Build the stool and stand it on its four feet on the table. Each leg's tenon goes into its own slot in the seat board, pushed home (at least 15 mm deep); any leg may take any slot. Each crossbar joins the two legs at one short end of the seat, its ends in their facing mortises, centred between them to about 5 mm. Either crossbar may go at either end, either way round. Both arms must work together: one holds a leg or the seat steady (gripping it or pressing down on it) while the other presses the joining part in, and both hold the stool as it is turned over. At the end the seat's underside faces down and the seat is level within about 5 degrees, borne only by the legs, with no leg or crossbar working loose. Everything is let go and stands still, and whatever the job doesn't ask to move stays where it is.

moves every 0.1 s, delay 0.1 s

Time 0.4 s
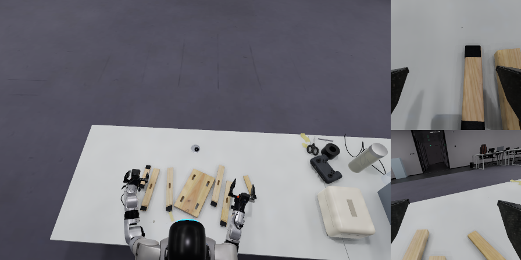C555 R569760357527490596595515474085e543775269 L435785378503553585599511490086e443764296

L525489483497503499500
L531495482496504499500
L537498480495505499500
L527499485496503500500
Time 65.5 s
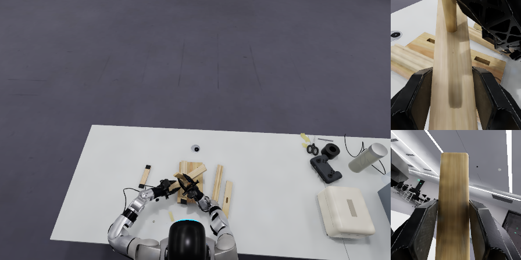C555 R491753360437441550577454544028e537762308 L488775358581536546550499413034e430752294

Re495498502
Re496498502
hold
R501498499500499500490
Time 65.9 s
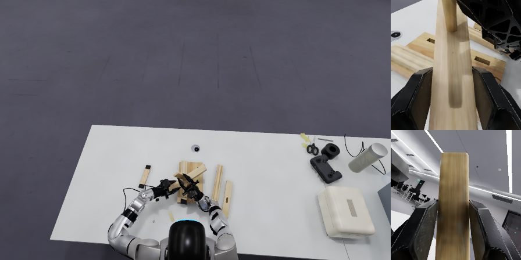C555 R491753360437441550577454544028e537762308 L488775358581536546550499413034e430752294

R500496498501498501490
R500495498
R500494497501498503490
R500495497501498503490
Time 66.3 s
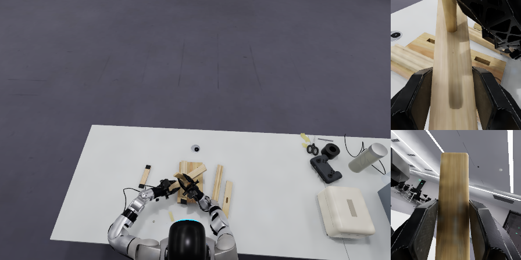C555 R491753360436441549577454545028e537762308 L488774358581535546550499413034e430752294

R500495497501498503490
R500496497
R499496497
R499496497
